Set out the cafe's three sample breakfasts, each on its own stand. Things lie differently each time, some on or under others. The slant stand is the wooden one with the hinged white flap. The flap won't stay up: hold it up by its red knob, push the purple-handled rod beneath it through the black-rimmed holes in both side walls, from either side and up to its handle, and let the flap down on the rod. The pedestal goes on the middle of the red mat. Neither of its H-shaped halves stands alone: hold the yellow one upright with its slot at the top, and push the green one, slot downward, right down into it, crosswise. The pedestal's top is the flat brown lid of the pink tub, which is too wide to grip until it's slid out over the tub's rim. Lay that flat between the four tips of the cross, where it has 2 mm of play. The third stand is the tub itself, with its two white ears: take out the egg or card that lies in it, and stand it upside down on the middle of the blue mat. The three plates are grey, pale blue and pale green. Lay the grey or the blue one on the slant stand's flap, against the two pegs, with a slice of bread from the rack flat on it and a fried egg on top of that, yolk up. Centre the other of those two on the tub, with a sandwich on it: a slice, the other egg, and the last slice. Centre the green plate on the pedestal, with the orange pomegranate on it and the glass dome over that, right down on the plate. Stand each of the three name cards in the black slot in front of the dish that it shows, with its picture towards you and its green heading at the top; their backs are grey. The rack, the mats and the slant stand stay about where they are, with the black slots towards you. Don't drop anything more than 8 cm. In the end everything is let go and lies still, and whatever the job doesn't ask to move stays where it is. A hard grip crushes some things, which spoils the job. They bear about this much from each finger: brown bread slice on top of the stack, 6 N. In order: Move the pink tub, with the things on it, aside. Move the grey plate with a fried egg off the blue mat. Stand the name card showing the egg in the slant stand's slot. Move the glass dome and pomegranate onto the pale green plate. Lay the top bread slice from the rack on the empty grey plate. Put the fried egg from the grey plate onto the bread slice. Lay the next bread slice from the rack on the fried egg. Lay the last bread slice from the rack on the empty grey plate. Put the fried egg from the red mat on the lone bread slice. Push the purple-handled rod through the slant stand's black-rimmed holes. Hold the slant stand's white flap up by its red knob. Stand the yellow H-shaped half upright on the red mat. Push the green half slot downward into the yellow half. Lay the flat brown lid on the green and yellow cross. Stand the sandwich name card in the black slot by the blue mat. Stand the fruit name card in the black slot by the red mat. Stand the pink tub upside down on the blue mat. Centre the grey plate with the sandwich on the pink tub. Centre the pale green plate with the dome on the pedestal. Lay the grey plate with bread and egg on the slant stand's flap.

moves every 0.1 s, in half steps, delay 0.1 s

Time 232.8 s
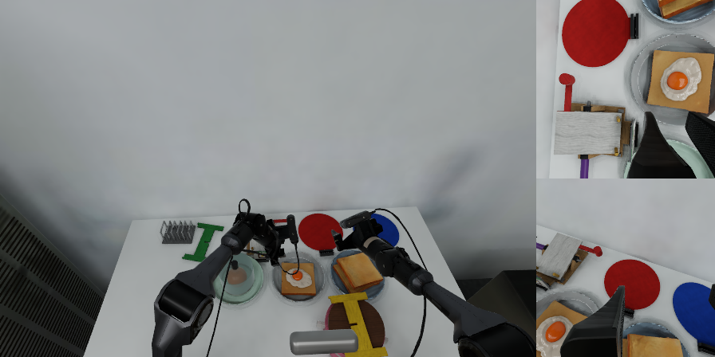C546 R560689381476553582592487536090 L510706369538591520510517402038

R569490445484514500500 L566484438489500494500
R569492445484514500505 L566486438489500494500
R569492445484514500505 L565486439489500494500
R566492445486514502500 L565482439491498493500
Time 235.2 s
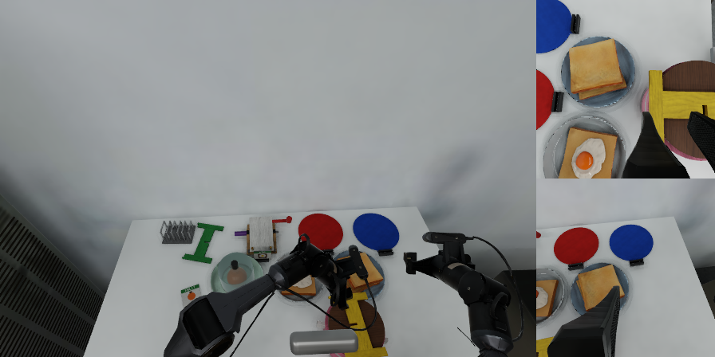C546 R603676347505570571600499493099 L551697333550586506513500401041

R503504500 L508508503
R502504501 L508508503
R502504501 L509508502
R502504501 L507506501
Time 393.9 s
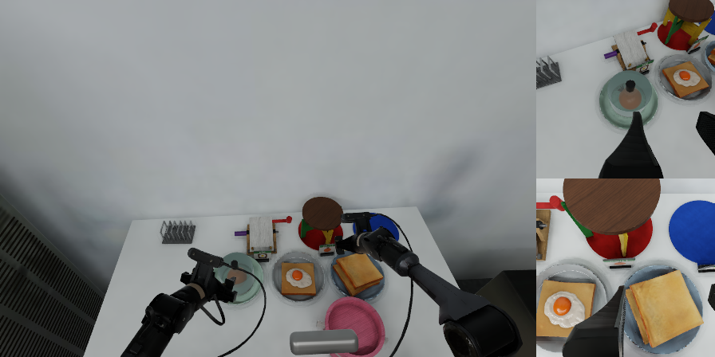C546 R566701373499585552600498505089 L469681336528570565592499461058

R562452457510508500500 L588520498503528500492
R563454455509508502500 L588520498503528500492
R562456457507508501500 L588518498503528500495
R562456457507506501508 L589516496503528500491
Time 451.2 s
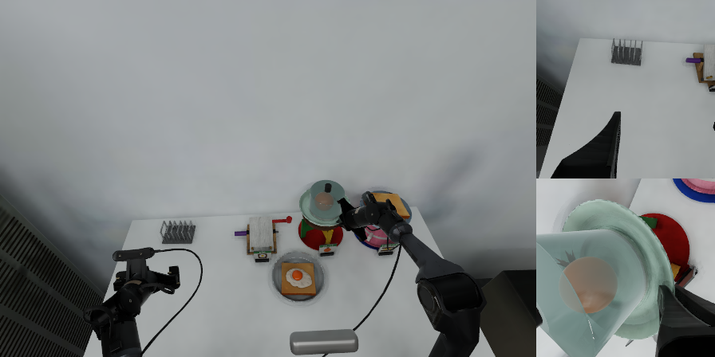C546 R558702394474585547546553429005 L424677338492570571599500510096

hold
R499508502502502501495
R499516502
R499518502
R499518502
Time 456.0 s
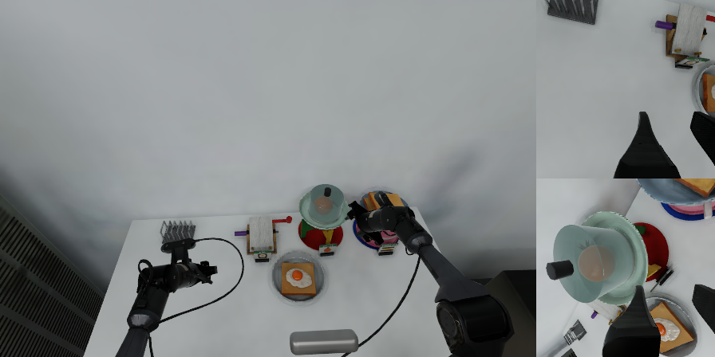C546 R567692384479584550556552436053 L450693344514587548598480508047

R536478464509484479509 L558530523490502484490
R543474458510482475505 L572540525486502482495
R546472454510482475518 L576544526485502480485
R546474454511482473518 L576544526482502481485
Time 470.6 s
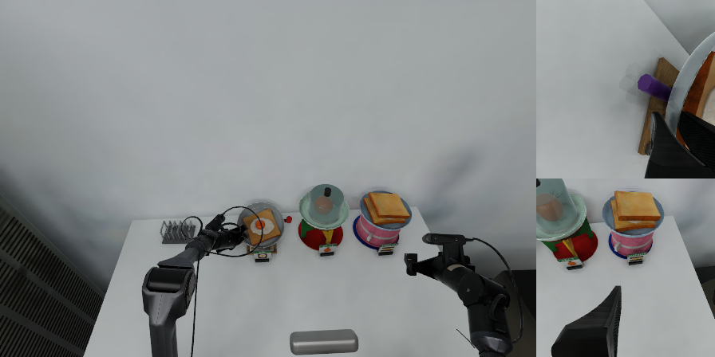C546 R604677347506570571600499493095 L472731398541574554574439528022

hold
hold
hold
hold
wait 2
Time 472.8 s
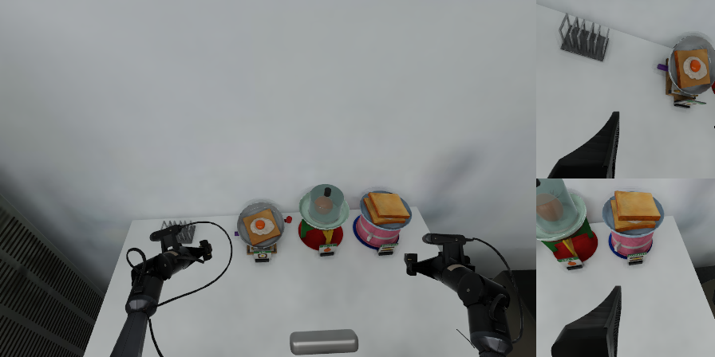C546 R604677347506570571600499493096 L441689358511575565595474515099

L461478459502502520500
L457476454503502522500
L452470447504502524500
L464478459504502518500
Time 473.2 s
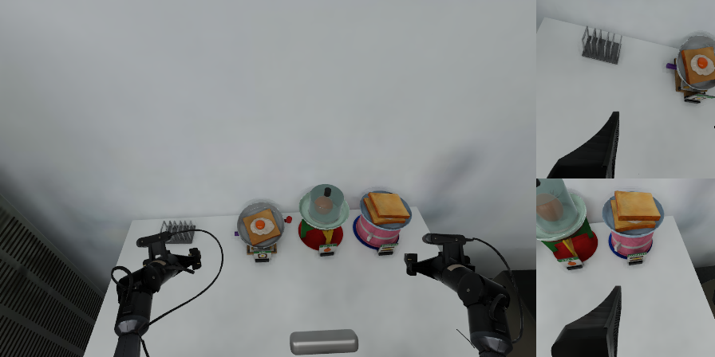C546 R604677347506570571600499493096 L434683350504574567598483513099

L469486465502502517500
L472492468502502514500
L474492472503502512500
L477492477503502510500
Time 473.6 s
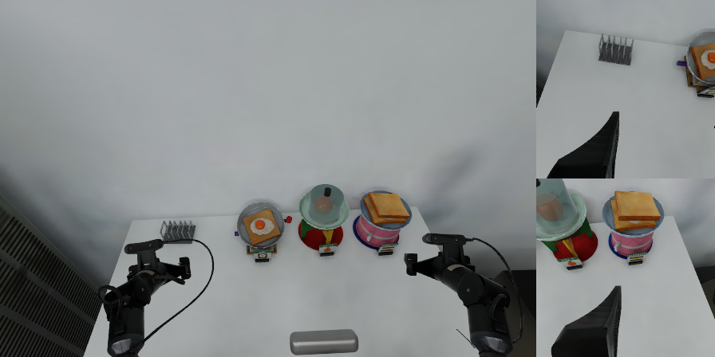C546 R604677347506570571600499493096 L429680343497572569599492512099

L482494481502500507500
L487496485502500507500
L487498487
L487498487501500506500
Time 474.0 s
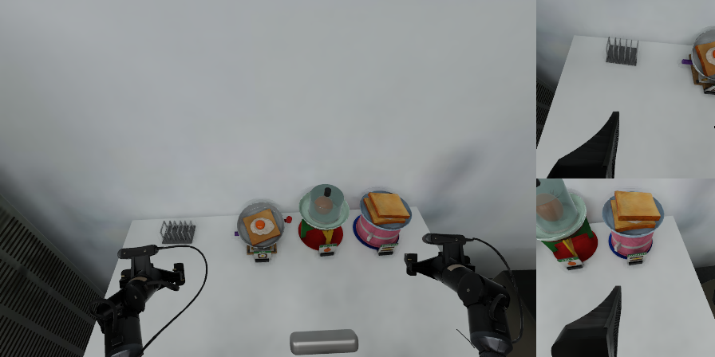C546 R604677347506570571600499493096 L426679340495571570599497511099

L487498487
L489496489502500504500
L492498494
hold
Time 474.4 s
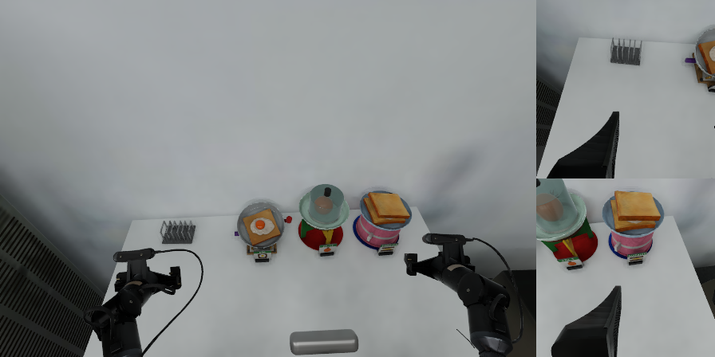C546 R604677347506570571600499493096 L424678338493570571599500510099

hold
hold
hold
hold
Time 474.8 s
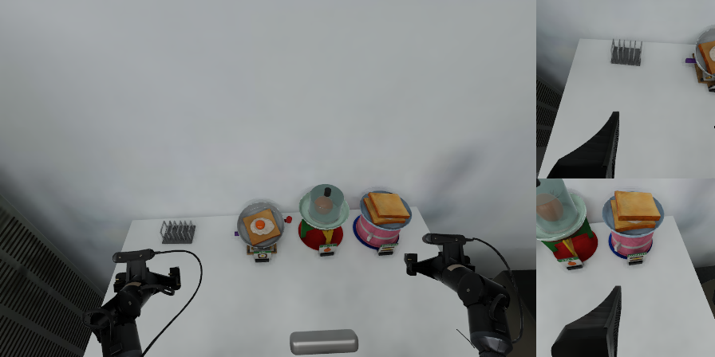C546 R604677347506570571600499493096 L424678338493570571599500510099

hold
hold
hold
hold
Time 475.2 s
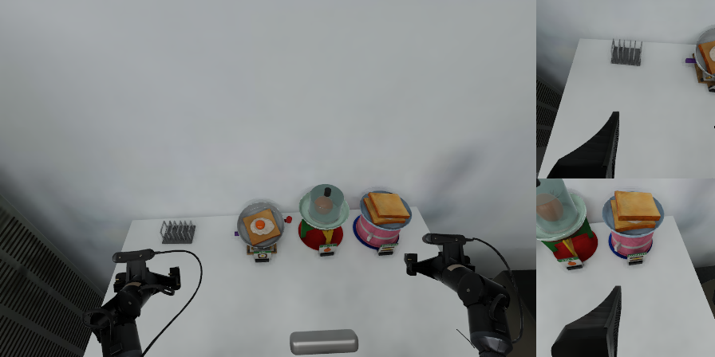C546 R604677347506570571600499493096 L424678338493570571599500510099

hold
hold
hold
hold
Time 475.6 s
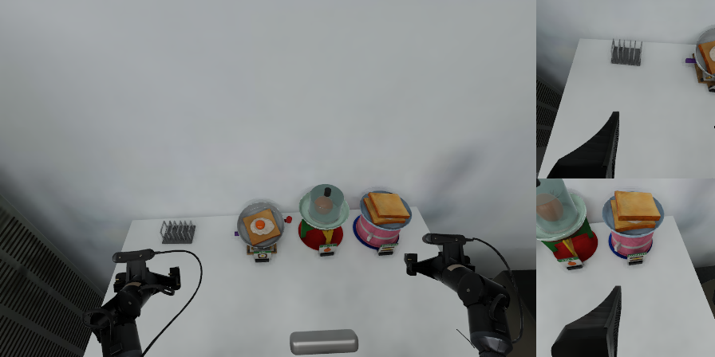C546 R604677347506570571600499493096 L424678338493570571599500510099

hold
hold
hold
hold
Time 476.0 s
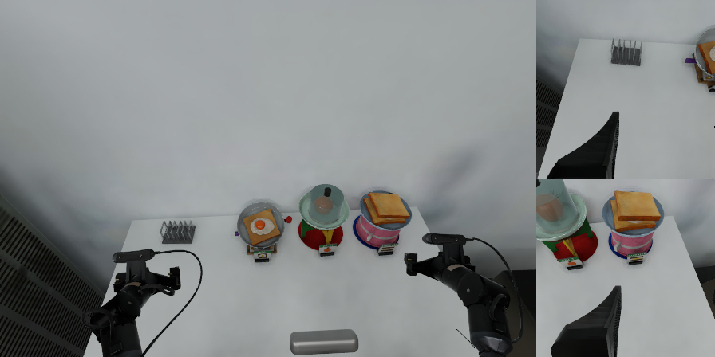C546 R604677347506570571600499493096 L424678338493570571599500510099

done
